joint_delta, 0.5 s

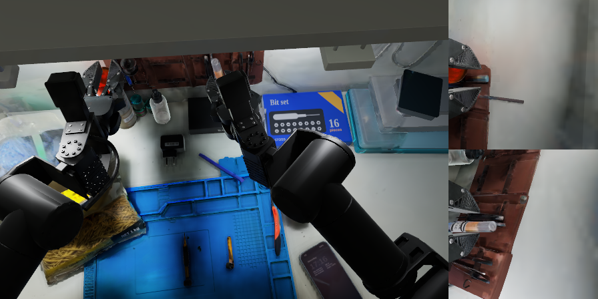R joints -25 -4 37 -101 -22 48 -29, 608 47 192, 90 23 -37, 29 -95 14, 29. L joints -18 50 -28 -110 61 16 34, 618 280 237, 97 -2 -25, 0 -100 5, 27. Camera 158 78 833, 41 -3 -91, -7 -100 0

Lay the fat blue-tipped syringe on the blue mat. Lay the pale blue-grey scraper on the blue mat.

R449500524591466442497501 L453459480565477508472499
